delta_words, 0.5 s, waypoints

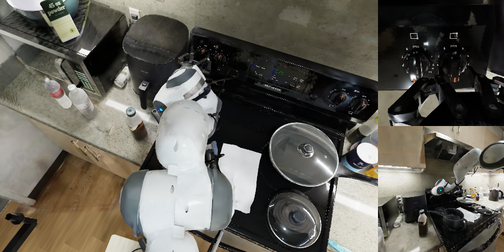R 52 740 708, 41 22 88, -91 -1 42, 44. Camera 979, 0 89 46, 100 0 0

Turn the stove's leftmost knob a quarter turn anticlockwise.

R down 7 tipnear 1 ccw 1 close 1
